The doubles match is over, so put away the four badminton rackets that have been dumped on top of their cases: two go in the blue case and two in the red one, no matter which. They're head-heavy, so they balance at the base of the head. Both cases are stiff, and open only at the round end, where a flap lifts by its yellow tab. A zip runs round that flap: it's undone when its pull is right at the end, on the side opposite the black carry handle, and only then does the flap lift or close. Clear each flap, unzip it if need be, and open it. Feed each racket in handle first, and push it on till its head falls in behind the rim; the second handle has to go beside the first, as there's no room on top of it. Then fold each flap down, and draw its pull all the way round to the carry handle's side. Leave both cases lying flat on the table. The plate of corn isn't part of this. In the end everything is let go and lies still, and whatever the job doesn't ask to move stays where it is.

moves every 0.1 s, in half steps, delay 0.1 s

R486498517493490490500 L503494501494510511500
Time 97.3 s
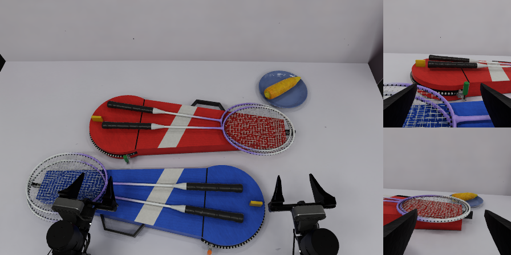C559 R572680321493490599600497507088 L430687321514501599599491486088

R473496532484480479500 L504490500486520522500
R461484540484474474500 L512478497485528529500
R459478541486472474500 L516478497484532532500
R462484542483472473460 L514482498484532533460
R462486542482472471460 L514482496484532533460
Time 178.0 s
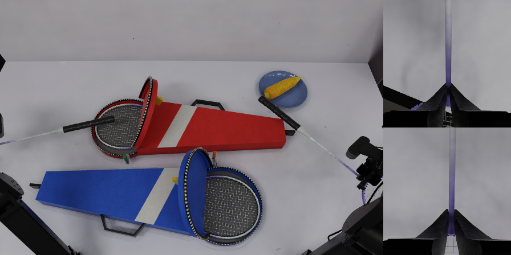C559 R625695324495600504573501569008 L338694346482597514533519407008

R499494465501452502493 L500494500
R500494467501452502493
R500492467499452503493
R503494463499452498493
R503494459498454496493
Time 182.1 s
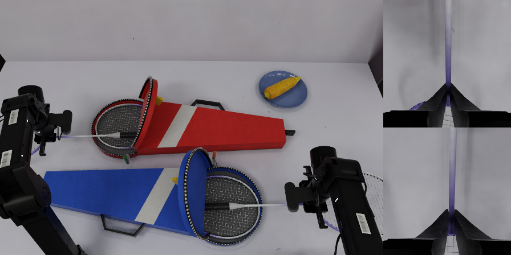C559 R581705306505600498499502600008 L383703362481597518508519402008

R430508506502506504492 L568514528499508498493
R428508506502506504492 L570514528498508496493
R428510506502506504492 L570514528498508496493
R426510507503506501492 L568510528501508497493
R426510507503506501492 L569512526500508496493
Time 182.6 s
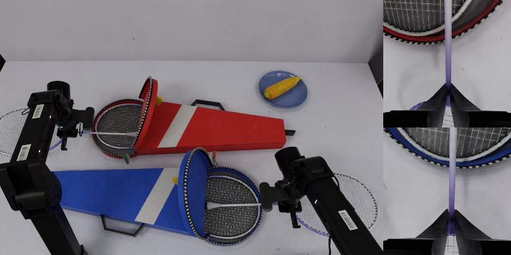C559 R564708306504600498499502600008 L399706368484597519500519402008

R426510507503506503492 L569512526500508496493
R426508507502508505492 L571514525500506496493
R426510507502508505492 L574514521500506496493
R426510507502506505492 L575514521499506494493
R424510506503506507492 L573514520499504494493
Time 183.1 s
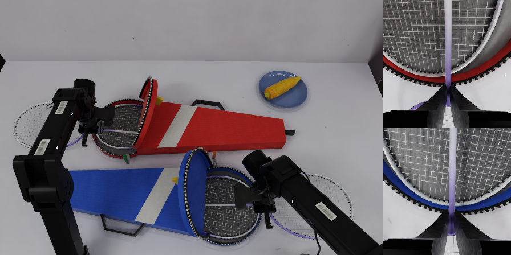C559 R547710306503600498500502600008 L415709373487597520494519402008

R424510506503506507492 L574516517499504494493
R424512506503506507492 L573516515498504495493
R424512506502506505492 L574516517498504495493
R422512507502506505492 L574516517499504494493
R450506505502506505522 L547512507498502496523
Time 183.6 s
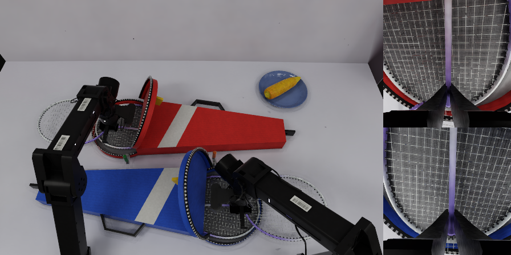C559 R530713306500600498502502600008 L432712377491597521490520402008

R478502505502504504522 L521506502498500496523
R494498505501504502518 L504504500499500498518
R494500505 L502506499
R515468504 L482474499500498500500
R536436501 L466442498
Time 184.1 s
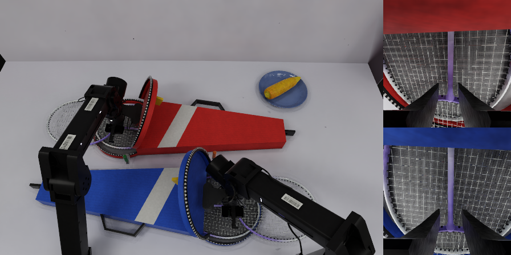C559 R529712307499600499504501600029 L434711378492597521490520403029

R558448498 L443450500503498501500
R570480494 L429478499503498503500
R574500495 L429500504
R572500498500500500500 L429504508503502503500
R572500498 L432502509505502502471
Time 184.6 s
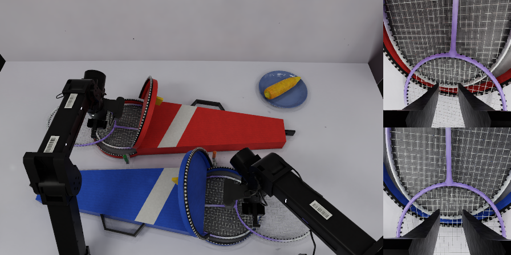C559 R543705306498600499506501600029 L419704378490597523493523403029

R572500498 L430500510505502502471
R573500495 L432498509505502502483
R573500495 L432498509505502502500
R571500496 L432498511505502502500
R572500498500498500500 L431500512504502500500
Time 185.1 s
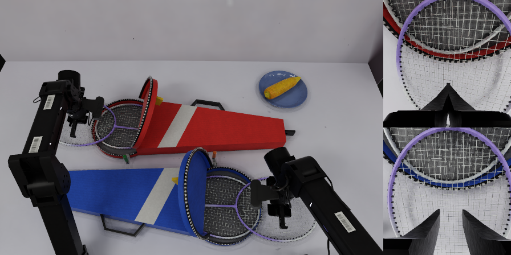C559 R562705306498600499508501600029 L399703380486595527493527404000

R571500496 L431504512504502500500
R573500495 L431506512504500500500
R573500495 L431504514505500502500
R573500495 L431504514
R571500496499496498500 L432504511504502500500
